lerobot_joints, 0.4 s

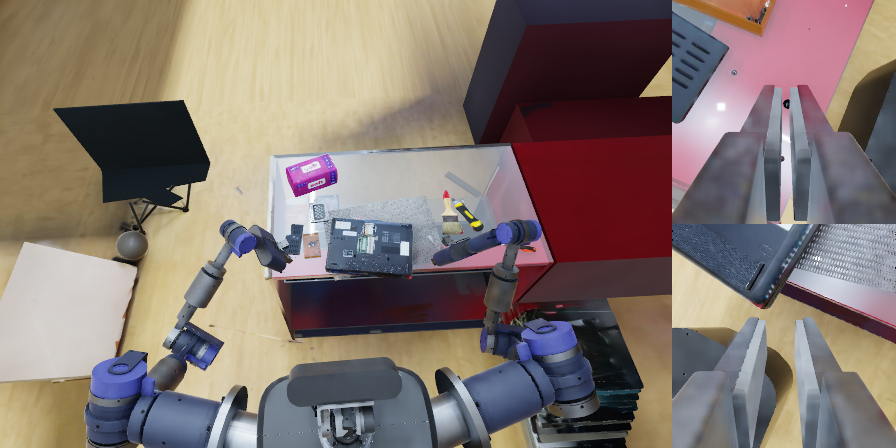R joints 119 -77 -63 -111 31 129 -11, 450 -346 155, 24 36 -90, 38 -89 -25, 12. L joints 49 85 -67 -84 -39 95 19, 537 146 71, 10 -45 -89, -92 -38 9, 3. Camera -119 6 1342, 53 -2 -85, -8 -100 -2
{"right_j1.pos": 118.5, "right_j2.pos": -77.2, "right_j3.pos": -63.1, "right_j4.pos": -111.5, "right_j5.pos": 31.0, "right_j6.pos": 129.3, "right_j7.pos": -11.3, "right_grip.pos": 14, "left_j1.pos": 49.5, "left_j2.pos": 85.0, "left_j3.pos": -66.8, "left_j4.pos": -84.2, "left_j5.pos": -38.6, "left_j6.pos": 95.1, "left_j7.pos": 19.3, "left_grip.pos": 3}

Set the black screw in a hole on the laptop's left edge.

{"right_j1.pos": 116.2, "right_j2.pos": -83.2, "right_j3.pos": -62.8, "right_j4.pos": -107.1, "right_j5.pos": 41.9, "right_j6.pos": 113.4, "right_j7.pos": -22.4, "right_grip.pos": 14, "left_j1.pos": 55.0, "left_j2.pos": 82.8, "left_j3.pos": -78.5, "left_j4.pos": -86.4, "left_j5.pos": -51.4, "left_j6.pos": 85.3, "left_j7.pos": 33.9, "left_grip.pos": 1}
